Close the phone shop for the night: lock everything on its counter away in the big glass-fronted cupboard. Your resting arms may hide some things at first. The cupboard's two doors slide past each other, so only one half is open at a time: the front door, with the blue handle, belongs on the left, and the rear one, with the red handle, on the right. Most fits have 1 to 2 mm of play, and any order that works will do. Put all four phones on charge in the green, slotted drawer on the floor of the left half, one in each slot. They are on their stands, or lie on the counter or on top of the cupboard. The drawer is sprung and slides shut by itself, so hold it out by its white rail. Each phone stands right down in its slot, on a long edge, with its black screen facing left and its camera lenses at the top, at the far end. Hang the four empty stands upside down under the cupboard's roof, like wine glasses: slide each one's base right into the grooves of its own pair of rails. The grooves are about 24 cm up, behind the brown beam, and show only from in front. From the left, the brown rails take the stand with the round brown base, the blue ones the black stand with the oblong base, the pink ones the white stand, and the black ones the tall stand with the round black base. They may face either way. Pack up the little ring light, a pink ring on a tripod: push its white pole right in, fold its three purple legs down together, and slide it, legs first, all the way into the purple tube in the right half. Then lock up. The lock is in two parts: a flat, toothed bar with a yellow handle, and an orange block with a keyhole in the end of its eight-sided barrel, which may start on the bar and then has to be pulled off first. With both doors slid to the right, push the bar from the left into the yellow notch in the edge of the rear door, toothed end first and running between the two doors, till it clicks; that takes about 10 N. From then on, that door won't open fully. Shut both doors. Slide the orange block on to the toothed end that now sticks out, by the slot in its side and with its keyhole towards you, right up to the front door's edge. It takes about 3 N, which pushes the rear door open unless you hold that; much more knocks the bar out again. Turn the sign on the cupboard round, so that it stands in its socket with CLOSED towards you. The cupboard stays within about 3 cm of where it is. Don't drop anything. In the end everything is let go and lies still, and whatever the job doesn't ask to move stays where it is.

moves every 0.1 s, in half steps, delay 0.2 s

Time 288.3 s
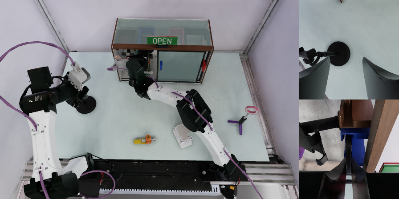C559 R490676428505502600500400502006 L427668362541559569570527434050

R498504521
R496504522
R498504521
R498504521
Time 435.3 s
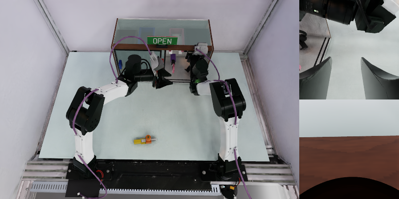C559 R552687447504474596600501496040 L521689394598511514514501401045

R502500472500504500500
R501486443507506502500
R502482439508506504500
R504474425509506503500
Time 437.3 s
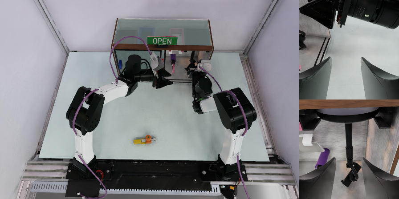C559 R552688422503475597600502497040 L521689394598511514514501401045

R502504485
R502504485
R502502487
R502498493
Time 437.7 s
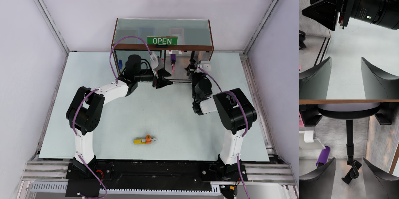C559 R551689421503476597600502497040 L521689394598511514514501401045

R503496497
hold
hold
hold
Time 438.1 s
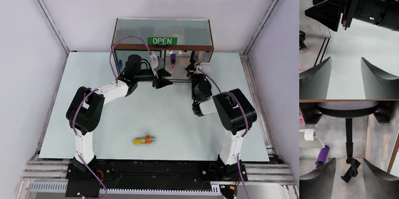C559 R552689419504476597600501496040 L521689394598511514514501401045

hold
hold
L474498531498472501490
L448496560495442504490
L418494572493422504493
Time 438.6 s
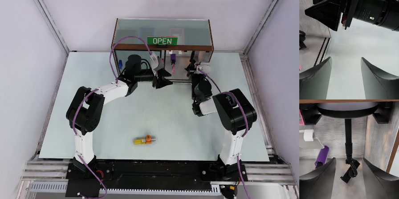C559 R552689419504475597600501496040 L521689394598511514514501401044

L394492569493414504500
L376492560494412502500
L368498554492410502500
L354506542492408502500
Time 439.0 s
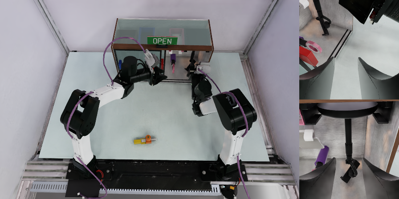C559 R552689419504475597600501496040 L511688402589514544544500410036

L345508534494406500500
L334508519496406499500
L328508508497406499500
L331504496499410498500
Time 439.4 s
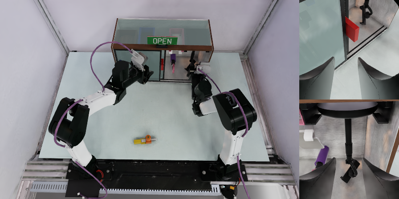C559 R552689419504475597600501496040 L492687407563517575577499436036

L335502487503416497500
L354498483505426496500
L370496480507436496500
L406498500507452496500
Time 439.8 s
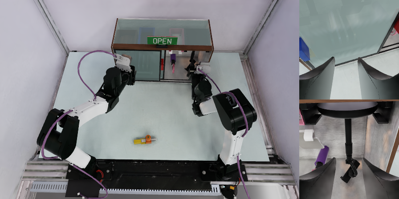C559 R552689419504475597600501496040 L470687406529517594596499471036

L434504517505466496500
L462526533500480500500
L483550541492490502500
L494546535492496502500
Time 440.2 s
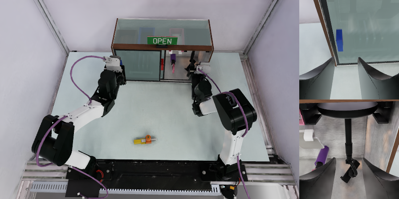C559 R552689419504475597600501496040 L457685406507514599600499493036

L499524523
L498500513
L501492510
L501494510
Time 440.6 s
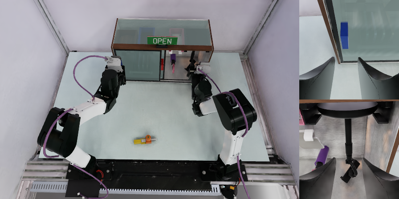C559 R552689419504475597600501496040 L455692410504519598600501496036

L500494508
L500496508
L500500506
L501504504
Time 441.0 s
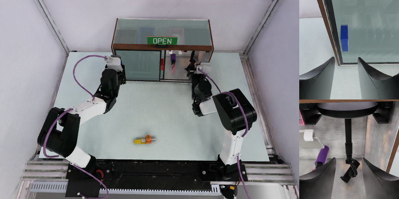C559 R552689419504475597600501496040 L455691410504518598600500496036

L501504502
hold
hold
hold
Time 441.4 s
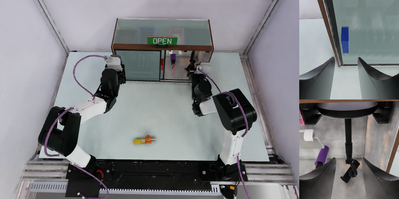C559 R552689419504476597600501496040 L455691411504517598600500496036

hold
L501502510
L500504521
L499506532
L500508534
L501508531
L504506526
L505504522498502501500
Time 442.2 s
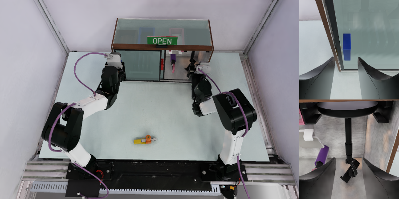C559 R552689419504476597600501496040 L454692416503518598600500497036

L504502511
L502502512
L501508510
L500512515
